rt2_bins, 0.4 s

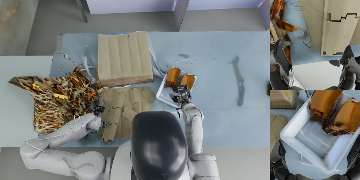R 457 -237 212, 80 15 -59, 19 -98 1, 121. L 255 315 92, 10 -1 -100, -21 -98 -1, 99. Camera 72 52 1338, 34 1 -94, 0 -100 -1

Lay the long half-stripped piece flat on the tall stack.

0 128 128 128 128 128 128 0 103 93 94 128 131 127 48
